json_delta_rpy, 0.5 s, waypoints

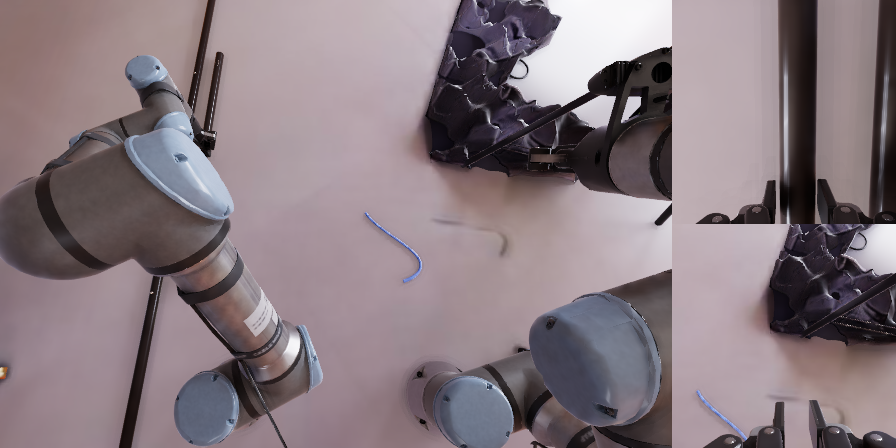R 370 -298 435, 49 -2 -87, -1 -100 1, 20. L 624 407 22, 0 0 -100, 0 100 0, 32. Camera 112 2 871, 33 1 -94, 2 -100 -1

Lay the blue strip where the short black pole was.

{"left": {"position": {"x": -0.3, "y": 15.0, "z": 70.1}, "rotation": {"roll": 0.0, "pitch": 0.0, "yaw": 0.1}, "grip": 0.50}}
